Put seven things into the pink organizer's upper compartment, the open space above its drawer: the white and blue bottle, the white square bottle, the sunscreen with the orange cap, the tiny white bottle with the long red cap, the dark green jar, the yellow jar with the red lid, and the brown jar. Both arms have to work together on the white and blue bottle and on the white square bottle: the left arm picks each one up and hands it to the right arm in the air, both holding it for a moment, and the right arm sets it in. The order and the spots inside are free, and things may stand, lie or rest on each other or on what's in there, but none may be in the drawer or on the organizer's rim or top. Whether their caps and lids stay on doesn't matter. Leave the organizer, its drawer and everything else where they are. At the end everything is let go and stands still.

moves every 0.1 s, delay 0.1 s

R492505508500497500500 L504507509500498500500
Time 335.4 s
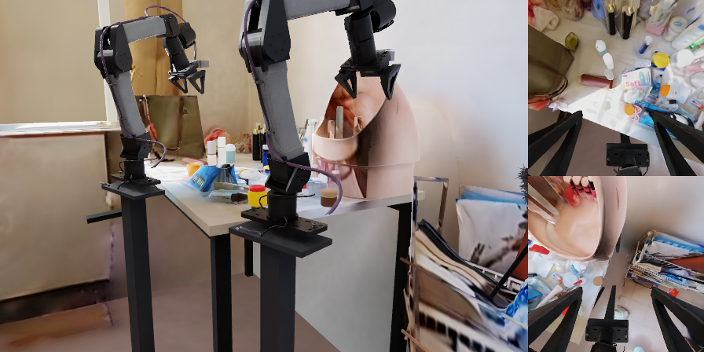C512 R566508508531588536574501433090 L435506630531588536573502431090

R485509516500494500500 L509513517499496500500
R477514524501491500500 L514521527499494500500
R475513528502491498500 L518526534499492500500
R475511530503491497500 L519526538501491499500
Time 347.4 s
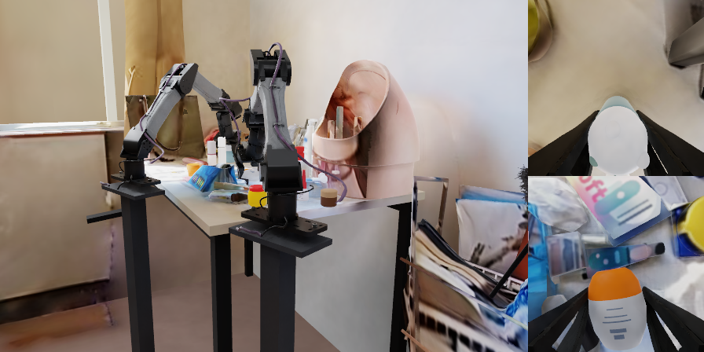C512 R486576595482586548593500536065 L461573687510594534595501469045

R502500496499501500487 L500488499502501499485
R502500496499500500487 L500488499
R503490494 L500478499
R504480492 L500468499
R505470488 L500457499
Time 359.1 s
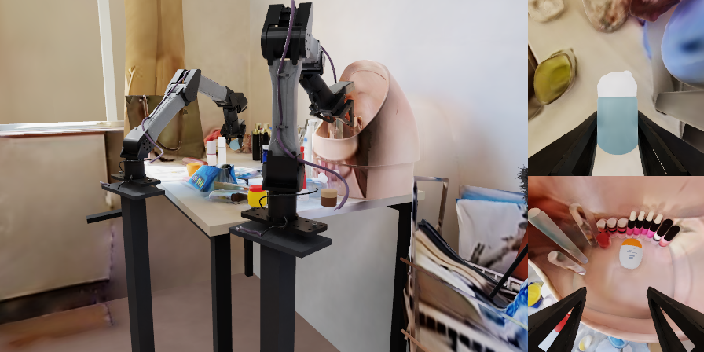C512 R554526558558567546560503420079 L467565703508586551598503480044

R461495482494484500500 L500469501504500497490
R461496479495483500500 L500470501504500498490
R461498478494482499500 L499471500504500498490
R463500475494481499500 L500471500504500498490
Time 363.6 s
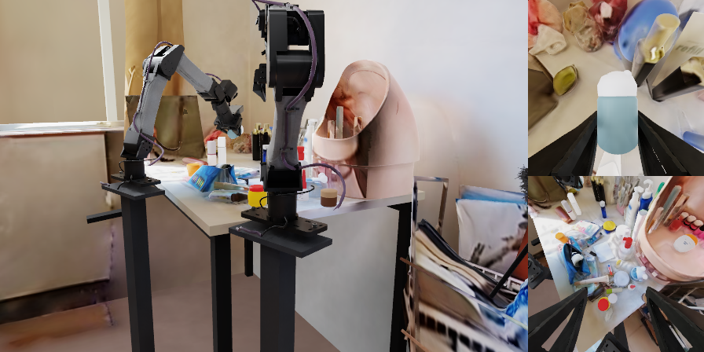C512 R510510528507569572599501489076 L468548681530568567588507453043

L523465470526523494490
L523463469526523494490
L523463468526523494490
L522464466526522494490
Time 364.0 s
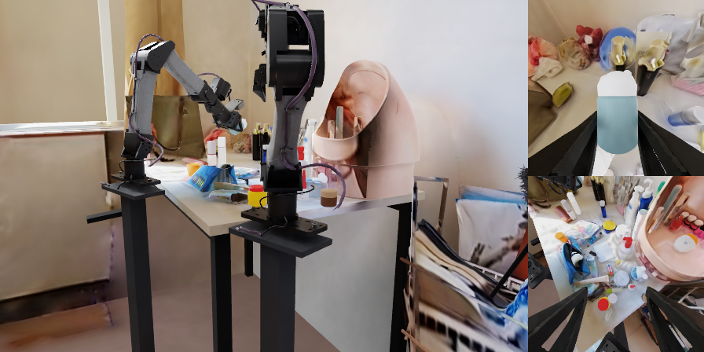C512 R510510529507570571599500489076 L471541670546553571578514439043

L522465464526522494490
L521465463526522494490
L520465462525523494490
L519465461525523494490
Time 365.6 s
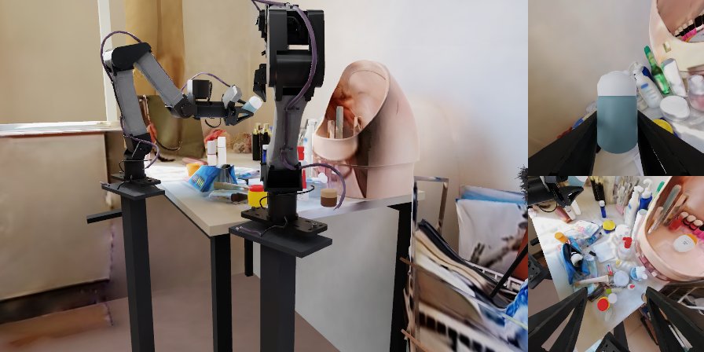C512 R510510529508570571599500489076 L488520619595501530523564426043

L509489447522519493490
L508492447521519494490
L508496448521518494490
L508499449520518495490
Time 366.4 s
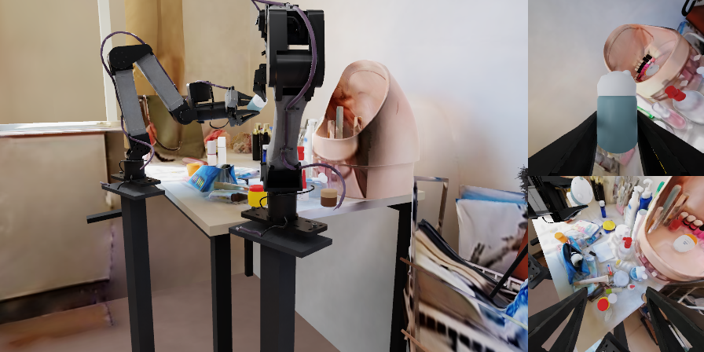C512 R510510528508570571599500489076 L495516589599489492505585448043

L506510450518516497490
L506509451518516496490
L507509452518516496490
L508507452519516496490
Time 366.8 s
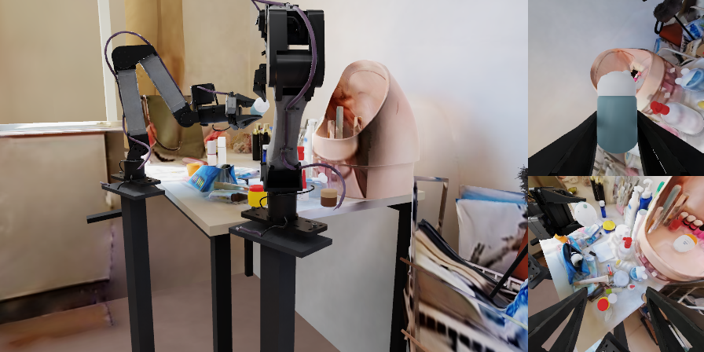C512 R510510528508570571599500489076 L497518575597490476499591460043

L510504452519516495490
L511505452518516495490
L516511455517515498490
L519514459515514499490
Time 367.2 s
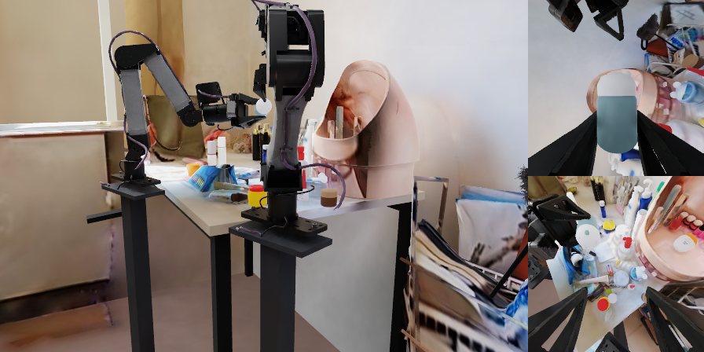C512 R510510528508570571599500489076 L501517559590491457500598478043

L515514471512510500490
L515514477510508501490
L514514480508507501490
L515513479507507501490
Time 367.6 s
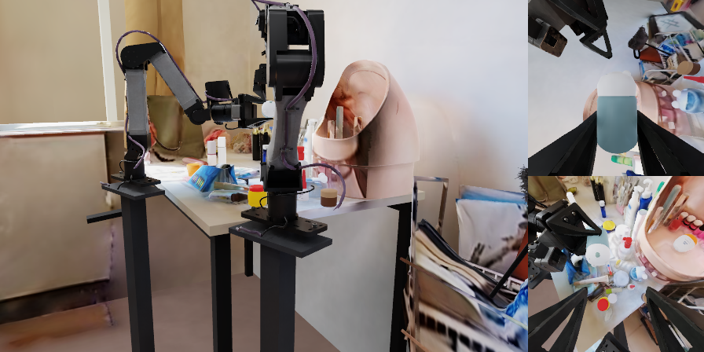C512 R510510528508570571599500489076 L506517552586493450500599487043

L513514481506507502490
L509514485505505502490
L508513488504505502490
L508513488504504502490
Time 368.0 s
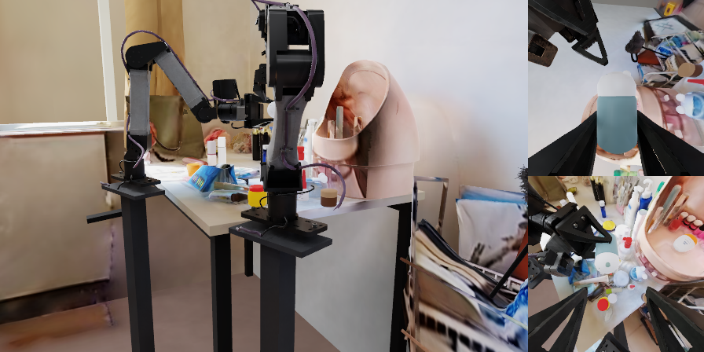C512 R510510528508570571599500489076 L510517548584496446500600492043

L509513488504504502490
L508513487503505502490
L508513488503505502490
L507513489503504502490
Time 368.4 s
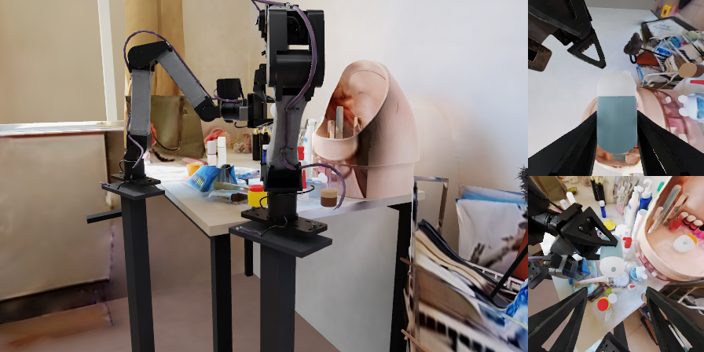C512 R510510528508570571599500489076 L512517546582497443500600495043

L505513491502503502490
L502512492502503502490
L502513493501503502490
L502512494501503502490
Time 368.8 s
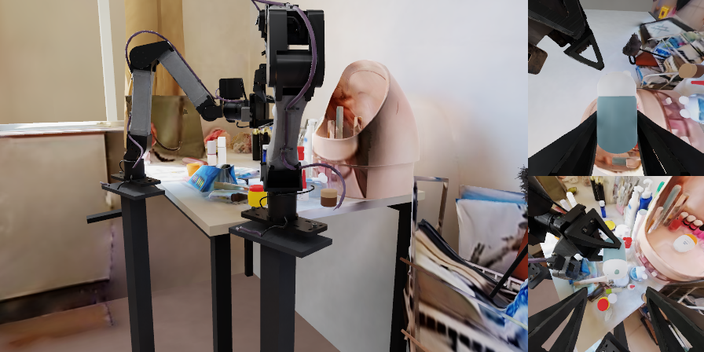C512 R510510528508570571599500489076 L513518545582498443499600496043

L502511494501502501490
L501511494
L501511494
L501511494
L501511494
L501511494
L501509496
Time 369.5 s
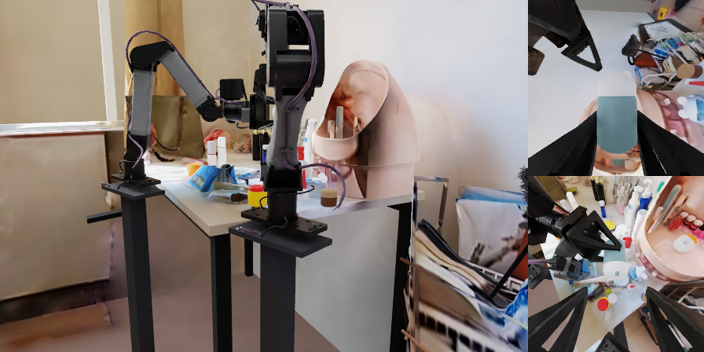C512 R510510528508570571599500489076 L513519545582499442499600496043

L500504498
hold
hold
hold
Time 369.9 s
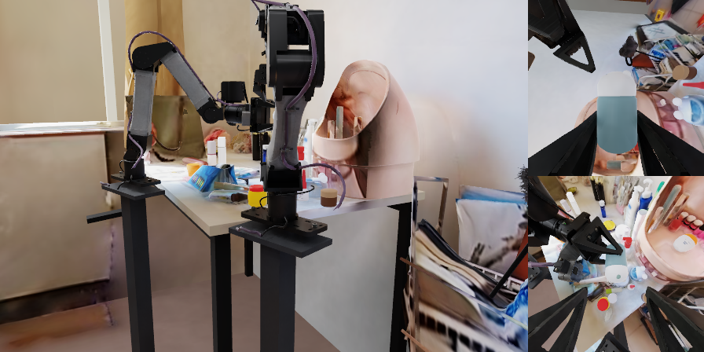C512 R510510528508570571599500489076 L514521544581500442497600497043

hold
hold
hold
hold
hold
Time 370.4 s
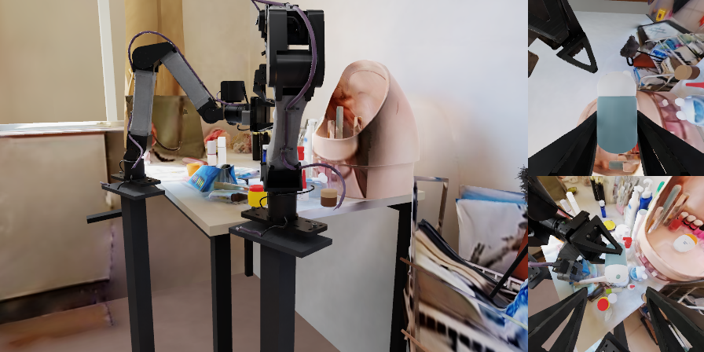C512 R510510528508570571599500489076 L514520544581499441499600497043

L500502500
L500503500
R500506513503497501500 L500503500
R500512527505495503500 L500502500
R499512528505494503500
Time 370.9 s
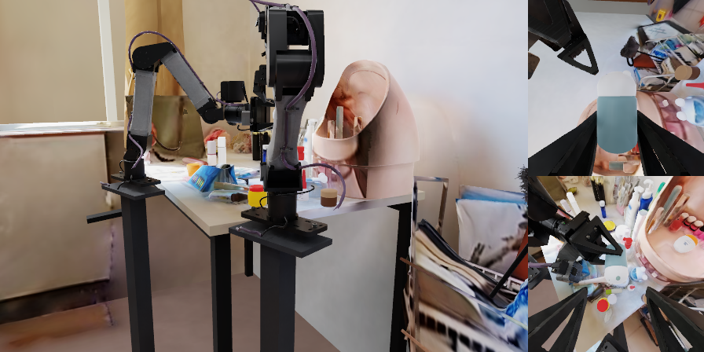C512 R510512531507569572599500490076 L514520544581499441499600497043

R499511529505495502500
R499509526506495501500
R500506519505496501500
R500505516504498501500
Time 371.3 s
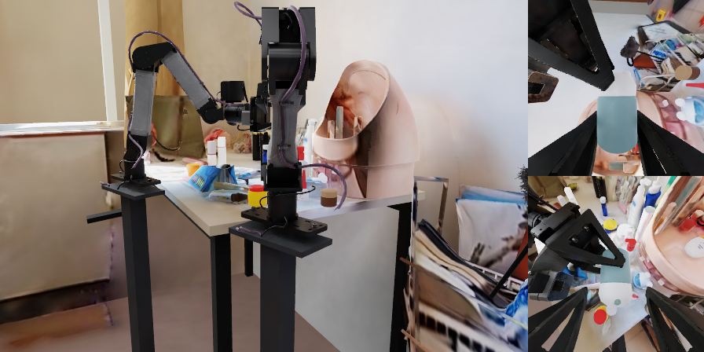C512 R511519538505569572600501492076 L514520544581499441499600497043

R499504515503498501500
R499507514
R499508511
R500504508501500501500
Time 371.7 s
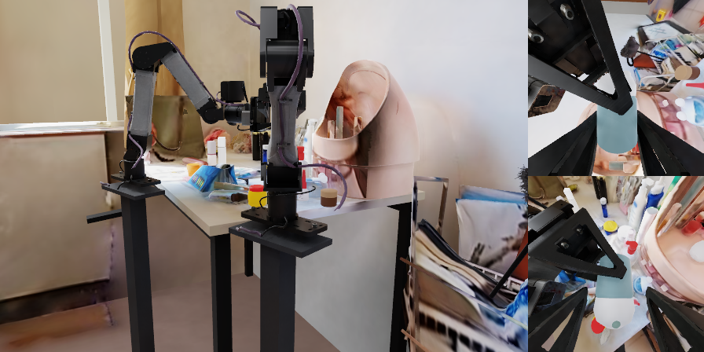C512 R511522541504569572600501493076 L514520544581499441499600497043

R500503507
R500503506500500501500
R500506505
R500508504
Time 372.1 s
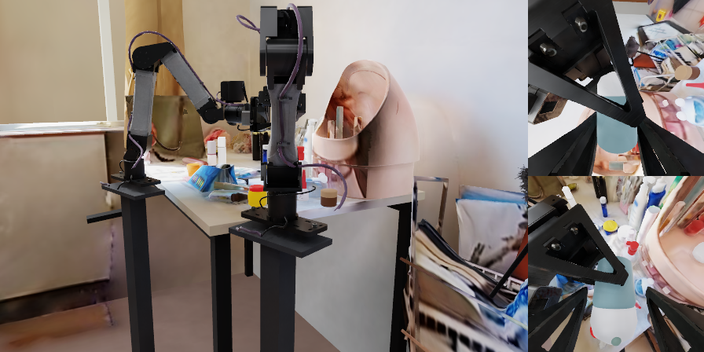C512 R511523543504569572600501493076 L514520544581499441499600497043

R500506503499500501460
R500502503500500501460
R500499503500500501473
R501498502500500500486
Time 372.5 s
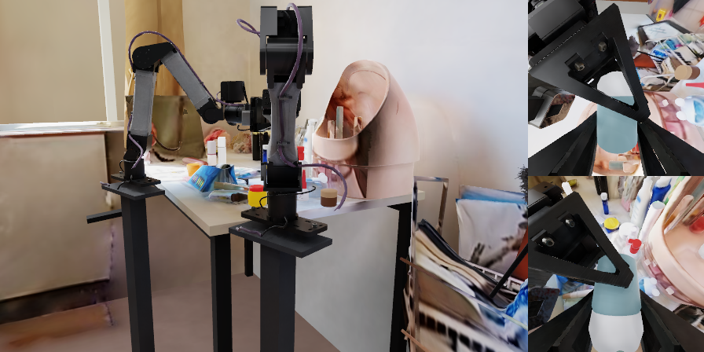C512 R511526543503570572600502494043 L514520544581499441499600497043

R501498502500500500486
R501497502501500500486
R501497502
R501497502
R501497502
R501497502
R501497502
R501497502
R501497502
R501497502
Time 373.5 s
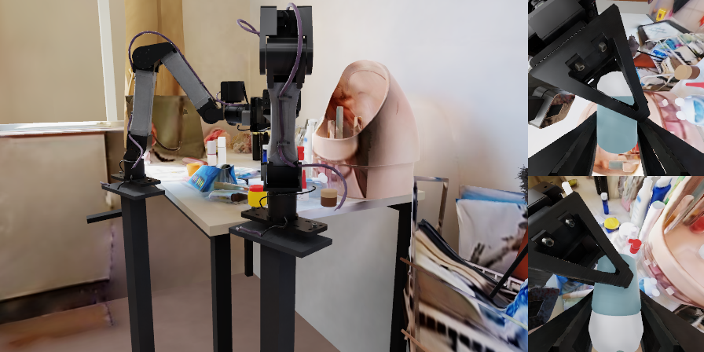C512 R511526543503570572600502494043 L514520544581499442499600497043

R501497502
R501497502
R500497501
R500497501
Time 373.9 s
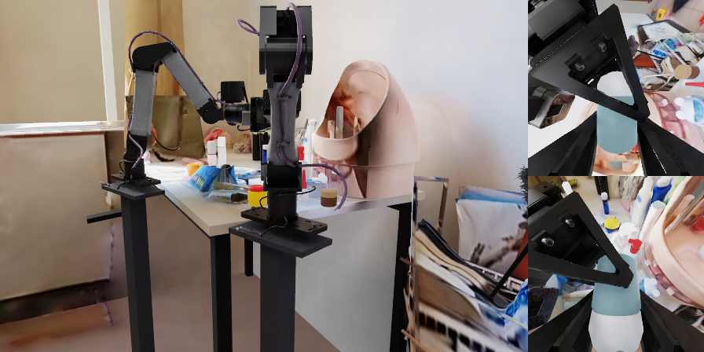C512 R511526543502570572600502495043 L514520544581499442499600497043

R500497501
R500497501 L499500499500501500529
R500497501 L499500499500501501529
R500497501 L500500499500501500520
R500496501
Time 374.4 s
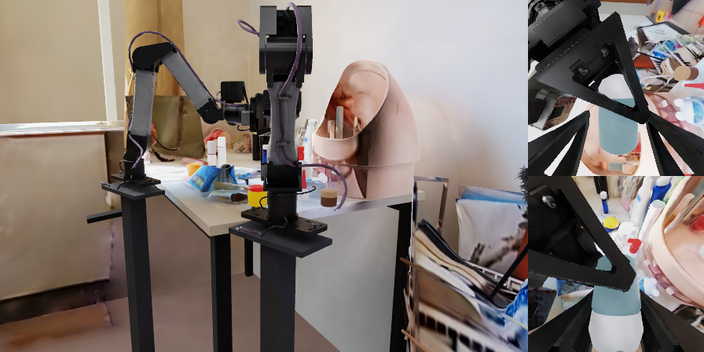C512 R511526543503570571600502494043 L513520543580499441498600497071

R499496501 L492500508
R499496500 L483500516
R510499499501504500490 L473499524501500500500
R521501498501508500490 L469490531502500497500
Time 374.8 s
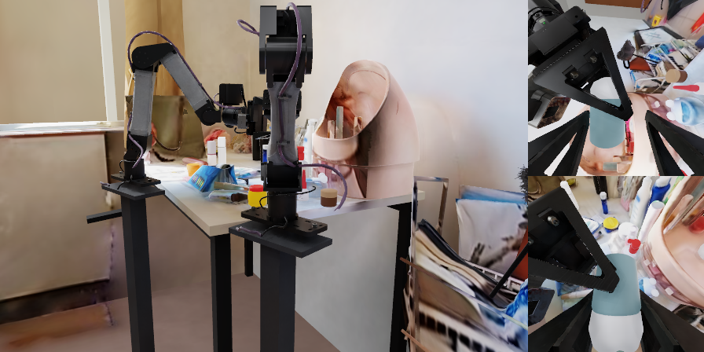C512 R512526543503570571600502494043 L510523544579502439495600497071

R534503497501514500490 L471488533506504495500
R540506495501516500490 L473493530509509495500
R542509495500517500490 L477498529513514495500
R542513494500517500490 L479502527516518496500
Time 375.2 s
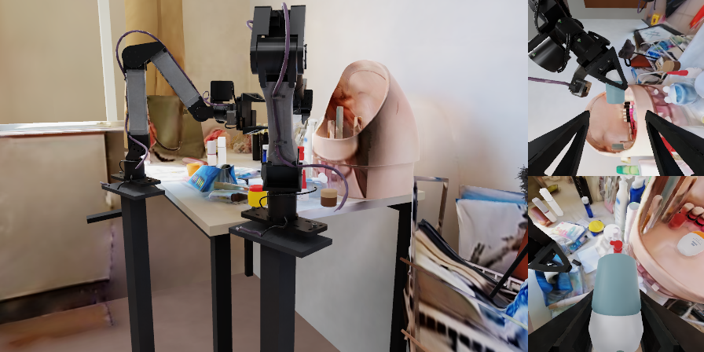C512 R525525543516569571597501477043 L501521557577502436500600504071

R541517498499517501490 L483498520516518490500
R541519502498516501490 L486495514515516483500
R540517511499514501490 L486499510513514480500
R538513517500513501490 L489502512512512478500
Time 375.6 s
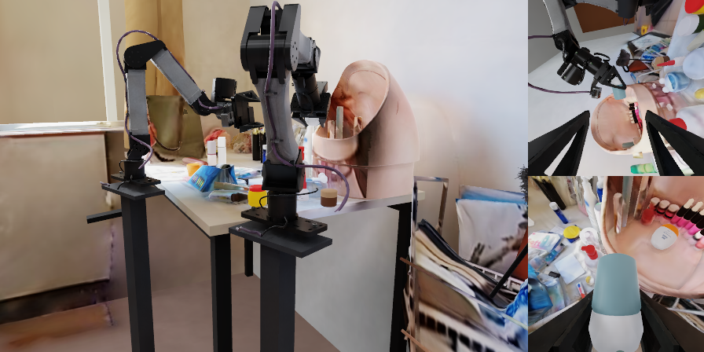C512 R537528543527570566593500462043 L497520563568504427511598516071

R534506526502510501490 L491498515513510476500
R532498533503508500490 L491495516515509475500
R529493538505507499490 L491492516516508475500
R527493539505506499490 L492492517516507475500
